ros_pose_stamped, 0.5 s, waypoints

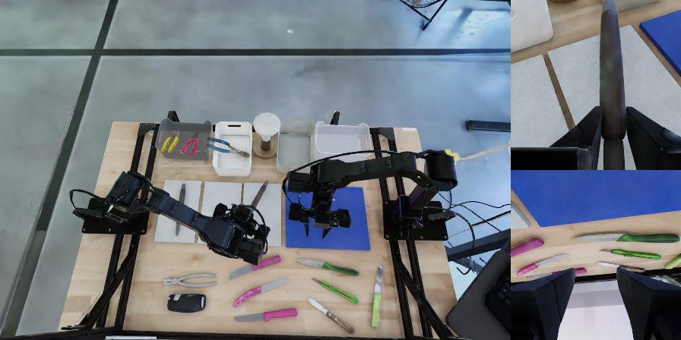R -69 -155 101, -62 5 -78, -14 -99 5, 44. L -3 53 78, 67 -32 -67, -44 -90 -1, 17. Camera -290 25 1024, 43 1 -90, 2 -100 0
right_pose: {position: {x: -0.0686, y: -0.1552, z: 0.1013}, orientation: {x: 0.942, y: -0.073, z: -0.328, w: 0.000}}
right_gripper: {position: 0.0442}
left_pose: {position: {x: -0.0028, y: 0.0530, z: 0.0781}, orientation: {x: 0.888, y: -0.210, z: 0.399, w: 0.087}}
left_gripper: {position: 0.0171}

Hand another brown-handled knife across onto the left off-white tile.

right_pose: {position: {x: -0.1960, y: -0.1851, z: 0.0781}, orientation: {x: 0.910, y: 0.200, z: -0.349, w: 0.102}}
right_gripper: {position: 0.0450}
left_pose: {position: {x: -0.0075, y: 0.1646, z: 0.0688}, orientation: {x: 0.903, y: -0.105, z: 0.415, w: 0.040}}
left_gripper: {position: 0.0000}
